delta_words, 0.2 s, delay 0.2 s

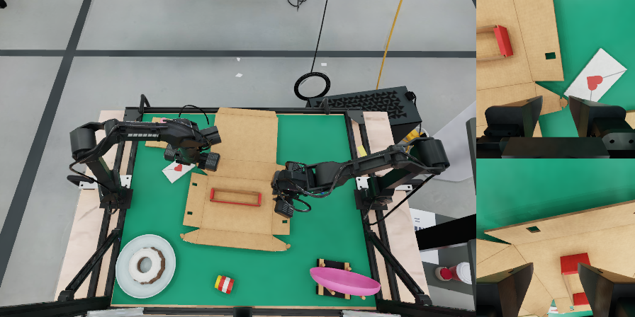R 133 954 288, -47 88 10, -30 -5 -95, 50. L -164 937 387, -1 100 0, -97 -1 25, 37. Camera 1012, -1 91 40, 100 1 0

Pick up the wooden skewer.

R right 19 up 2 away 3 tipnear 1 cw 3 tipright 3 close 1 L left 13 up 1 away 19 cw 2 open 7
